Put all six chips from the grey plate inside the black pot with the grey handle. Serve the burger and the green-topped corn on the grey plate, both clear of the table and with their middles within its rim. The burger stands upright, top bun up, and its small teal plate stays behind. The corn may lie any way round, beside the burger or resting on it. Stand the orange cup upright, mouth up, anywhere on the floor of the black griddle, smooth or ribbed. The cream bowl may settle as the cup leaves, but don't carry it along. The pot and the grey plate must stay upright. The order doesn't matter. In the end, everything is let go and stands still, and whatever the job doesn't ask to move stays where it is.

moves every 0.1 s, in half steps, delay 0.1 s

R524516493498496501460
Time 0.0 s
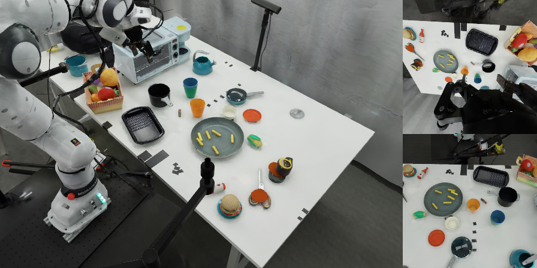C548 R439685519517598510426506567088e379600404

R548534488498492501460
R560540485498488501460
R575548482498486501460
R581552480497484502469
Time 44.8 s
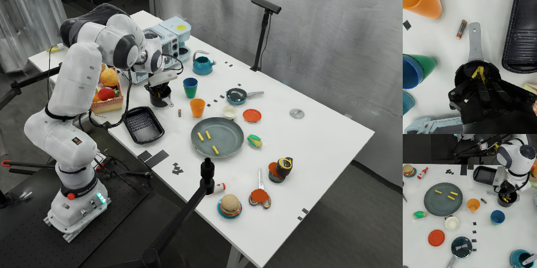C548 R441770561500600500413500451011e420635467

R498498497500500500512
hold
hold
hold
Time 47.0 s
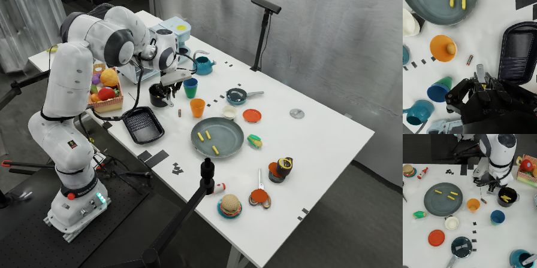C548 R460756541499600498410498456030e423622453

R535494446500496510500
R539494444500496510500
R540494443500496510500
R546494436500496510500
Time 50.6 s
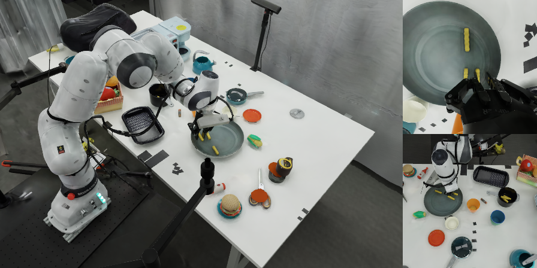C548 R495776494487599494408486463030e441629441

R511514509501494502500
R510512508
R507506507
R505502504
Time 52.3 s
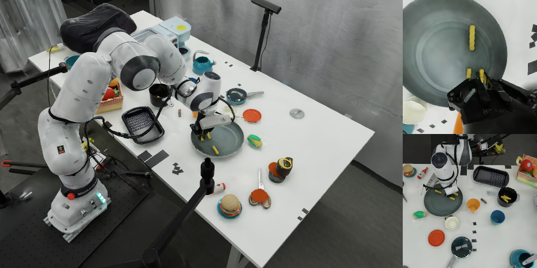C548 R496778495487599494409486460011e443631441

R497498500500500500489
R497498500500500500489
R497496500500500500489
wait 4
R500458503
R497418507
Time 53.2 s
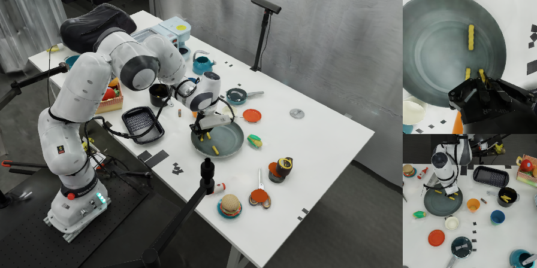C548 R496777495487599494410485460011e442629441

R484382526502502496490
R469358546504502495490
R450378562504504495490
R439408570504504495490
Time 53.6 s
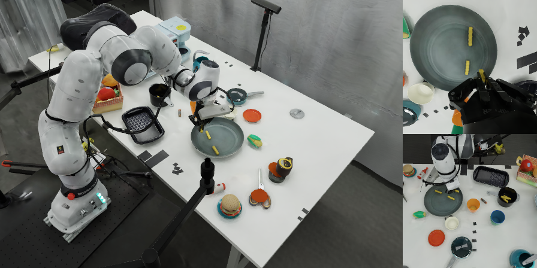C548 R495763499488599494410487458011e437624439

R436438572502506496490
R450468557502506499490
R452482560502508499490
R454490566503508498490
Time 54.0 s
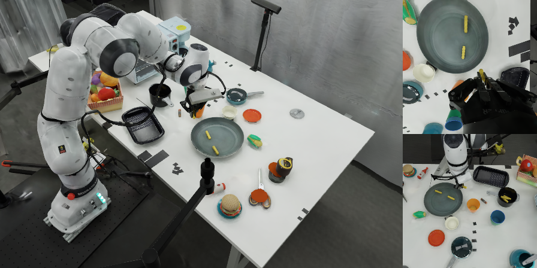C548 R485753509491599495410490457011e429618439

R447490578503508498490
R457490571503508498490
R459492577505506497490
R461494581504506495490
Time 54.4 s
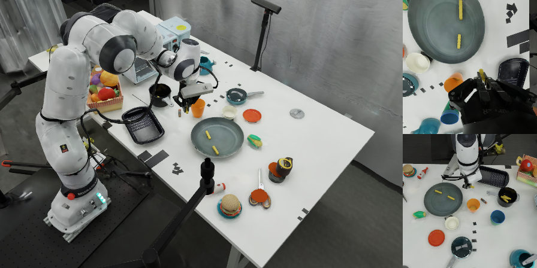C548 R478752517491599495410490458011e427618441

R458496590504506495490
R469498581504506495490
R466502585504506495490
R467506589504506495490
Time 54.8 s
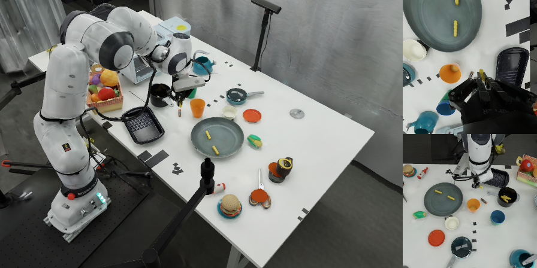C548 R469750527493600496410492458011e424618445

R463510597504506495490
R470512587504506495490
R467512589504506495490
R467512592504506495490
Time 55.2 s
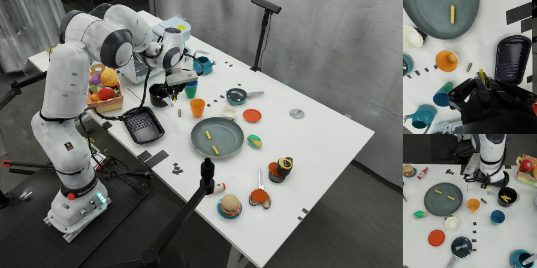C548 R462750536495600497410494458011e423619449

R461512601504506495490
R469512588503506498490
R465518590503506498490
R465524590502506496490
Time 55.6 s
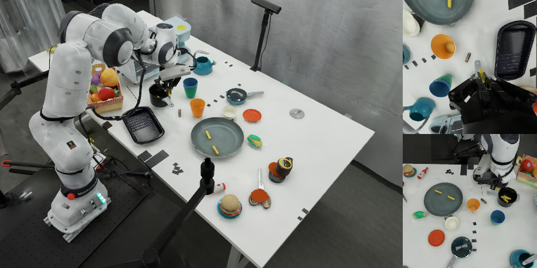C548 R456750545496600498409496458011e422621452

R460528596502506496490
R466526585
R471546577
R481560567500506497490
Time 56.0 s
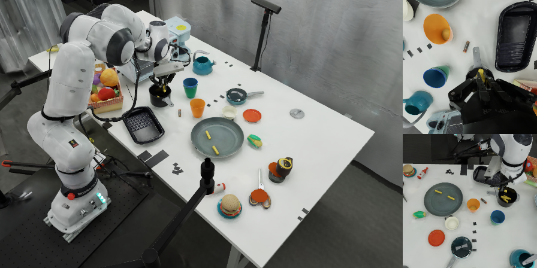C548 R449752555498600500409498458011e421625458

R486570561499506496490
R491572557501506494490
R497558551502504496490
R504552544504504495490
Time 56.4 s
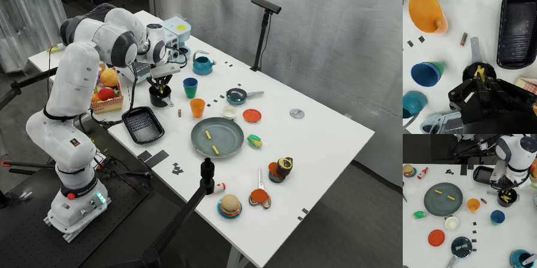C548 R444760560498600498409497458011e421631463

R509546538505506497490
R511542534505506497490
R512540531505506497490
R510538532504506495490
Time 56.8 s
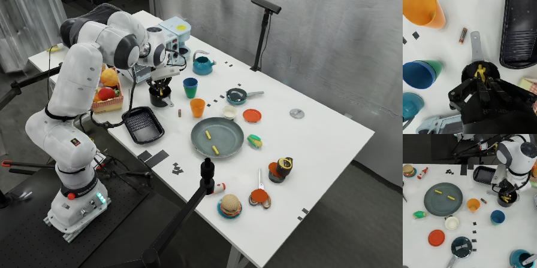C548 R444764561497600498409497458011e422634465

R509538530504504495490
R509538530504504495490
R509536530504504495490
R511530529504506495490
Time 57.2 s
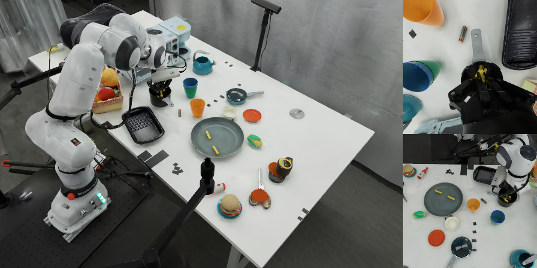C548 R444767562498600498409497458011e422636467

R509524528504506495490
R509520528505506497490
R509518528505504497490
R509516528505504497490
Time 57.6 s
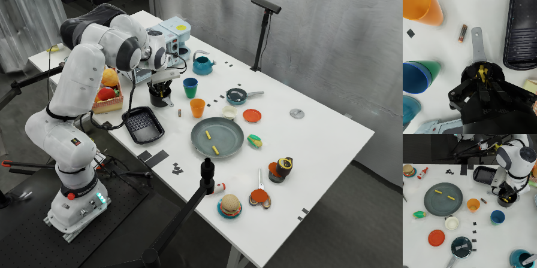C548 R444768562498600498409497458011e423637467

R508518526505504497490
R508516521504504495490
R503514515
R501508509
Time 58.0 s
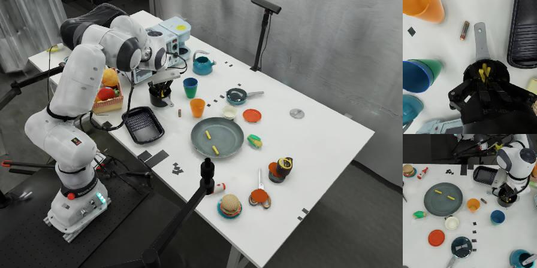C548 R445770565499600500409499460011e422638469

hold
R503496500
R503494498
R502496496
